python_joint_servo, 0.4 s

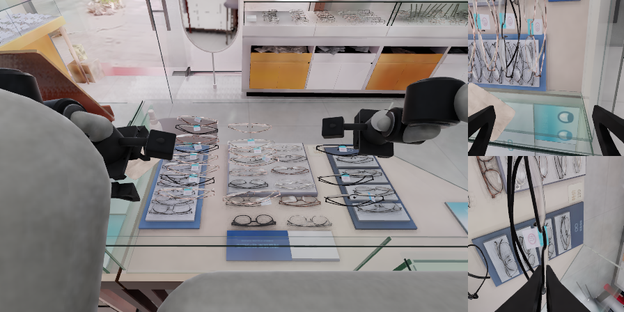R joints -84 62 -94 -115 23 46 -18, 482 -242 278, 47 -9 -88, 87 -15 48, 3. L joints -48 111 -53 -149 14 22 -49, 354 250 315, 17 -17 -97, -99 0 -17, 89. Torso joints 639. Base. Camera 64 61 668, 70 1 -71, 0 -100 -1
right.servo_j([-1.457, 1.088, -1.633, -2.001, 0.400, 0.808, -0.314])
right.gripper.move(0.003)
left.servo_j([-0.844, 1.938, -0.930, -2.604, 0.239, 0.378, -0.855])
left.gripper.move(0.089)
torso.move(0.639)
base.move(0.000, 0.000, 0.000)

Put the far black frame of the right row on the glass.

right.servo_j([-1.366, 1.081, -1.619, -1.998, 0.372, 0.801, -0.278])
right.gripper.move(0.000)
base.move(0.000, 0.000, -0.002)
